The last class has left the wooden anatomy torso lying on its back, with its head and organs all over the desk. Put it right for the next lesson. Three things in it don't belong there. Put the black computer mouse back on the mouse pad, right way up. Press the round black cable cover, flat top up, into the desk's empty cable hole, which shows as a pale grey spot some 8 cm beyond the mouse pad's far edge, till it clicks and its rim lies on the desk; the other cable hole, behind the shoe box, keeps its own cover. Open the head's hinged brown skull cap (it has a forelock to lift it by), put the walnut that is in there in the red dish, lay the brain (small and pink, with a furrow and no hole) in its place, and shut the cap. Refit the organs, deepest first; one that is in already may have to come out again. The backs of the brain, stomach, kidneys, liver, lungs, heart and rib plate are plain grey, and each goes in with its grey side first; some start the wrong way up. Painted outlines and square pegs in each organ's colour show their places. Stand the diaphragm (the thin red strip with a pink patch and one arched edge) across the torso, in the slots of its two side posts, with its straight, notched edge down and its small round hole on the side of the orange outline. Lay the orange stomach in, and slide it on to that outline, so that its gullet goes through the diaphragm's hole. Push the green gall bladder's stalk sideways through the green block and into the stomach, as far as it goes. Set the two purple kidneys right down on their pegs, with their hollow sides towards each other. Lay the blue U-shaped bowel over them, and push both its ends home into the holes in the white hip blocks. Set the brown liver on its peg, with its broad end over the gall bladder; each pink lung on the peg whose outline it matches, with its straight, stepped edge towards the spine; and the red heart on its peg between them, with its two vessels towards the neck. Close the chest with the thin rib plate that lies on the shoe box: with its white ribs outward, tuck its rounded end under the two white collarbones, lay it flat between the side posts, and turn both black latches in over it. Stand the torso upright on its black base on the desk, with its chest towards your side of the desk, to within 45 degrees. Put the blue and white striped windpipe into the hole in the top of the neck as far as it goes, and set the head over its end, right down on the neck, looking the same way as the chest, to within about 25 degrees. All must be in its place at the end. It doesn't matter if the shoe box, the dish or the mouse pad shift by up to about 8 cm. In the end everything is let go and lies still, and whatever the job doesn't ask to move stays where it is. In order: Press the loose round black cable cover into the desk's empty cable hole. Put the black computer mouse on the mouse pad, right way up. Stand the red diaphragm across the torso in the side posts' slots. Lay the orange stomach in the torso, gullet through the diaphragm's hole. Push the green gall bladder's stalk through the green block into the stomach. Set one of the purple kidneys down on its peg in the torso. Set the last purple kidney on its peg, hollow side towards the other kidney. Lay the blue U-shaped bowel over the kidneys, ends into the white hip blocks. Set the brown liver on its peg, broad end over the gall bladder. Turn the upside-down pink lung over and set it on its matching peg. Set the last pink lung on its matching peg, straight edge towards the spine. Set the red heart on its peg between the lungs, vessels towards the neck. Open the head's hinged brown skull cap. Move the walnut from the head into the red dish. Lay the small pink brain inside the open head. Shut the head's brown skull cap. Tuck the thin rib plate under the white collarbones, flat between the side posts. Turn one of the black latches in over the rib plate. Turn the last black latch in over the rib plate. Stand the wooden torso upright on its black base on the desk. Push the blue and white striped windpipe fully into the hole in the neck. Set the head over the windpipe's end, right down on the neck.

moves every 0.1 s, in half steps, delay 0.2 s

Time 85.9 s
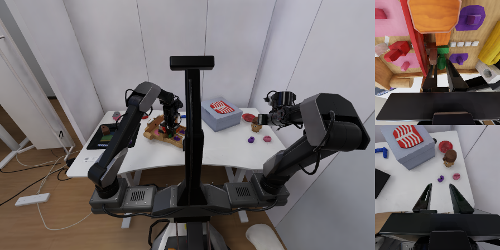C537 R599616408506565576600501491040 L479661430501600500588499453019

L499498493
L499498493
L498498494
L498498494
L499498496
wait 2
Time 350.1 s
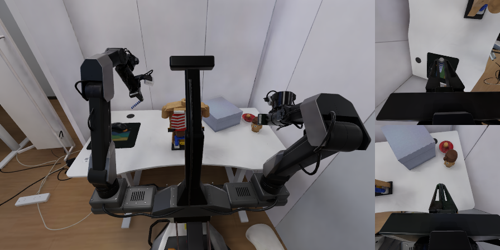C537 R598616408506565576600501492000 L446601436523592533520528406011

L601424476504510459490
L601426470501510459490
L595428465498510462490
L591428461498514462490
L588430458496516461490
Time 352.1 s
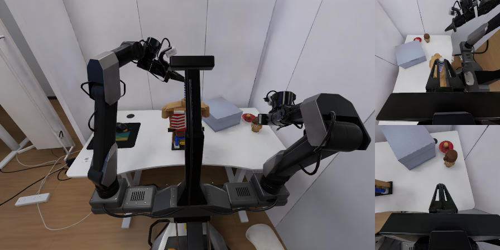C537 R598616408506565576600501492000 L502568418590543505507498400011

hold
hold
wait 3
L501506502
L503512500
L503516500501500502490
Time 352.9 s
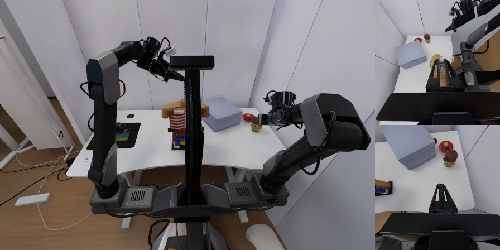C537 R598616408506565576600501492000 L502568418590542506507499400011

L503516497
L500514497
L500514497
L499514498
L499516498
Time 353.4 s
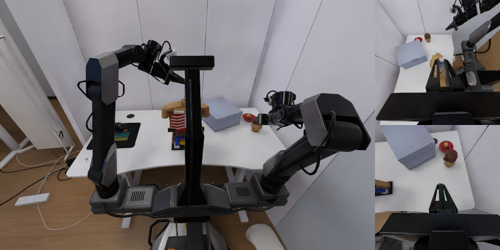C537 R598616408506565576600501492000 L503571418590543506507500400011

L499518498
L500520500
L500518500
L500500500500500500490
L500500500
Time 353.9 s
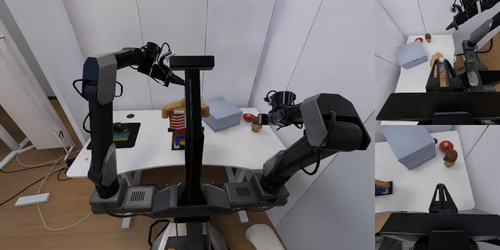C537 R598616408506565576600501492000 L502572418591542507507502400011

hold
hold
L500494500
L500486500498500501490
L500484500
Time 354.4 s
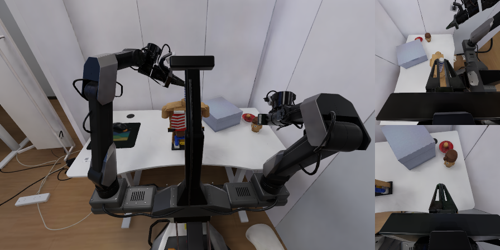C537 R598616408506565576600501492000 L503573418590542507507502400011

L501486502
L501492502
L503494503
L501496502
hold
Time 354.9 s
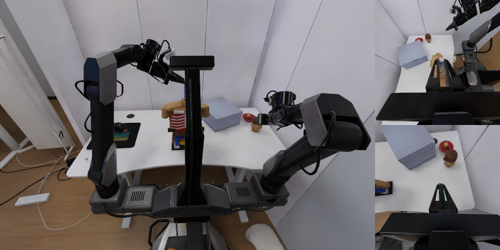C537 R598616408506565576600501492000 L502570418590542507507502400011

hold
hold
L504506502496500501490
L504510502493502501490
L504514502
L501516504500500500490
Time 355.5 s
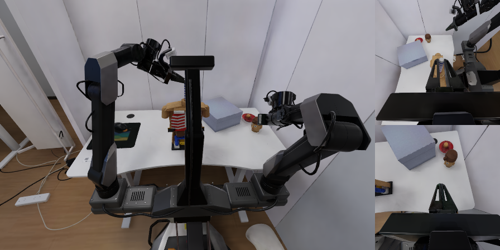C537 R598616408506565576600501492000 L503570418590543507507501400011

L500516503
L499520498
L499522498
L500500500500500500490
L500500500
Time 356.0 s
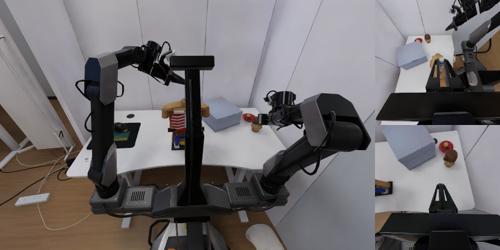C537 R598616408506565576600501492000 L503571418591541506506502400011

hold
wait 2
L500504500
L500508500
L500510500
L500510500
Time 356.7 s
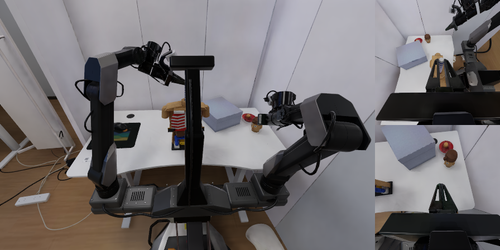C537 R598616408506565576600501492000 L503571418591541506506502400011

L500510500
L501510502
L501510502
L501512502
L501512502
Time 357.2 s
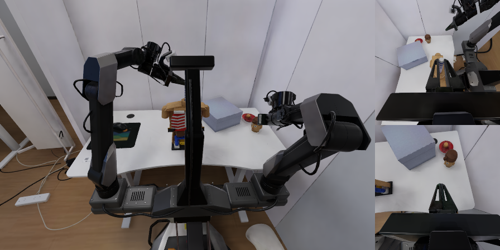C537 R598616408506565576600501492000 L503571418591541507506503400011

L501512502
L500510500
L500510500
L501510502
L501510502
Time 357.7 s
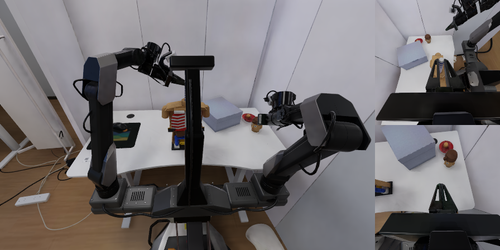C537 R598616408506565576600501492000 L503572418591541507506503400011

L501510502
L501510502
L500508500
L499502498
L499502498
L497500500
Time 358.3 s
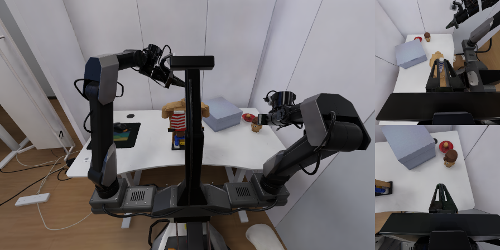C537 R598616408506565576600501492000 L503574418590542506506501400011

L496500498
L496498498
L493498498
L494500500
L494502500
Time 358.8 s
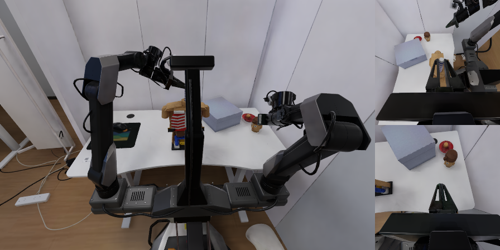C537 R598616408506565576600501492000 L503576418590542506506501400011

L496502498
L496500498
L497500500
L497502500
L496502498
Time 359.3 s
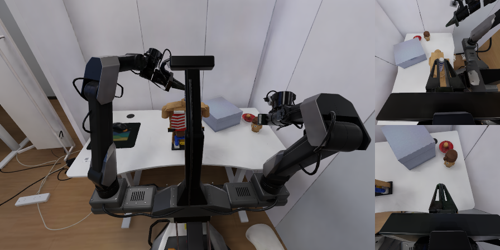C537 R598616408506565576600501492000 L503578418590542506506501400011

L496502498
L496502498
L497502500
L497502500
L496502498
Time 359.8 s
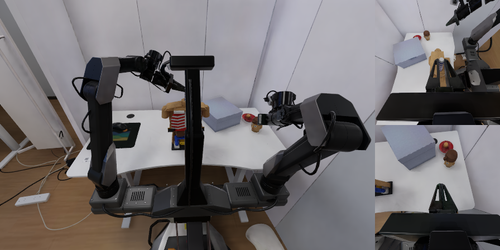C537 R598616408506565576600501492000 L503580418590542506506501400011

L496502498
L496502498
L497502500
L497502500
L497502500
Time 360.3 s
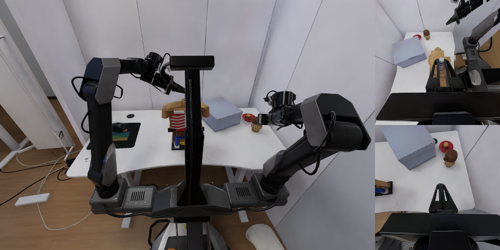C537 R598616408506565576600501492000 L503582418590542506506501400011

L496502498
L496500498
L496500498
L497500500
L497502500
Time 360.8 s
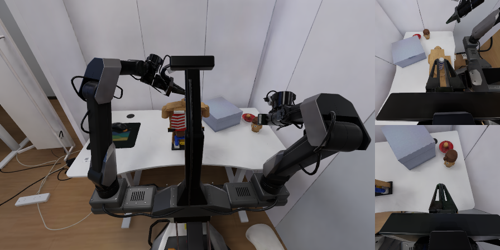C537 R598616408506565576600501492000 L503584418590542506506501400011

hold
L496500498
L497500500
L497502500
L497502500
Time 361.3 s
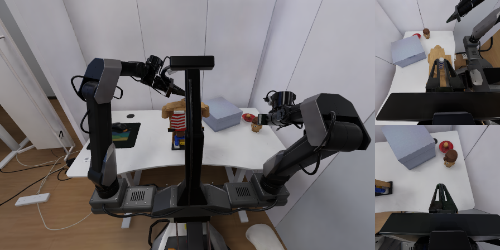C537 R598616408506565576600501492000 L503585418590542506506501400011

L496502498
L496502498
L497502500
L497502500
L497502500
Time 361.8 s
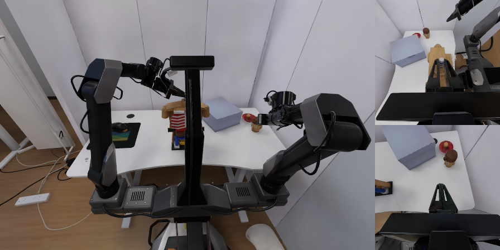C537 R598616408506565576600501492000 L503587418590542506506501400011

L497502500
L497502500
L499504498
L497502500
L497500500
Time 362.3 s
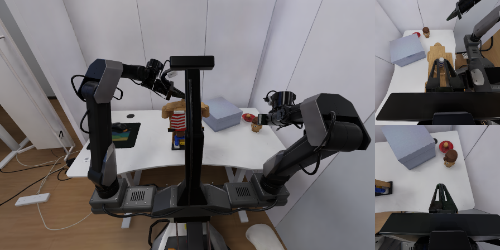C537 R598616408506565576600501492000 L503589418590542506506501400011

L497500500
L496502498
L496502498
L497500500
L497502500
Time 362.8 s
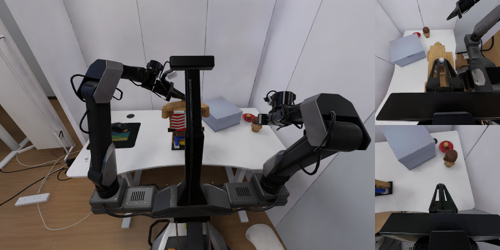C537 R598616408506565576600501492000 L503590418591542506506502400011

hold
L497504500
L497504500
L496506498
L494506500
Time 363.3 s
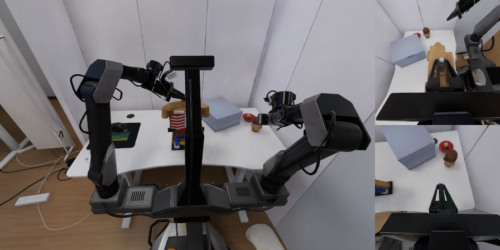C537 R598616408506565576600501492000 L503590418591541506506502400011

L494506500
L496508498
L496508498
L496508498
L497508500
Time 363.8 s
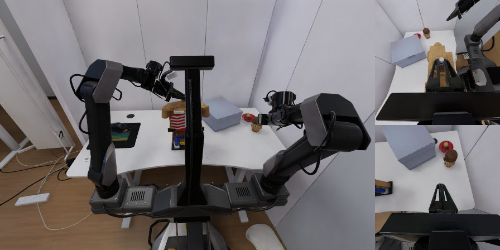C537 R598616408506565576600501492000 L503590418591541506506503400011

L497510500
L497510500
L497508500
L497508500
L497508500
L497508500
L497508500
L497508500
L497508500
L497508500
L497508500
L497508500
L497508500
L497508500
L497508500
L497508500
L497508500
L497508500
L497508500
L497508500
L497508500
L500500500500500500490
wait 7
L500504500
L500506500
L500506500
L500506500
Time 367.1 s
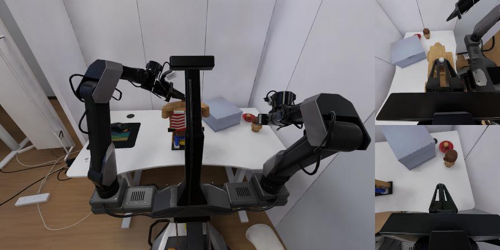C537 R598616408506565576600501492000 L503590418591540506505503400011

L500506500
L500504500
L500506500
L500506500
L500506500
L500506500
L500506500498500501514
L500506500498500501514
L500504500498500501510
L503490503
